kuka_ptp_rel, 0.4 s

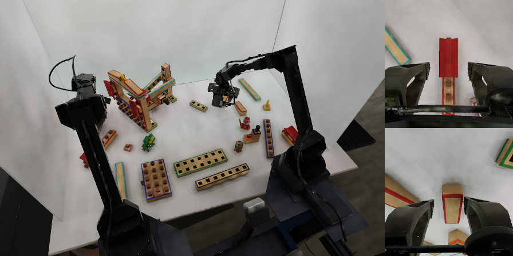R joints 5 40 -2 -18 42 -118, 509 -276 40, 19 -19 -96, 70 71 0, 44. L joints 0 41 -20 19 89 40, 453 367 147, -33 33 -89, 70 72 1, 56. Camera -220 190 828, 60 -24 -76, -38 -92 -1

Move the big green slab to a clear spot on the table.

R: PTP_REL {A1 11.01, A2 -8.94, A3 10.60, A4 -0.27, A5 5.45, A6 19.49}
R: GRIP(67.4)
L: GRIP(55.7)
